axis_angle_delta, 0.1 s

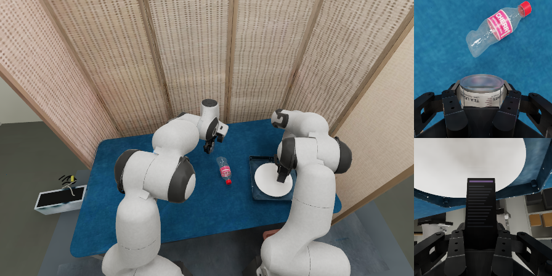R 426 -373 117, -80 33 -49, -42 -91 6, 33. L 583 2 165, -1 1 -100, -91 42 1, 56. Camera -86 32 1099, 62 -1 -79, -6 -100 -3

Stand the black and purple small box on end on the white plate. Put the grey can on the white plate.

right position: 1.7 0.3 0.0; rotation: 0.87 -0.41 0.28 3.9; gripper: 2.2
left position: 0.3 -0.2 -0.1; rotation: -0.21 0.45 -0.87 0.1; gripper: 4.2
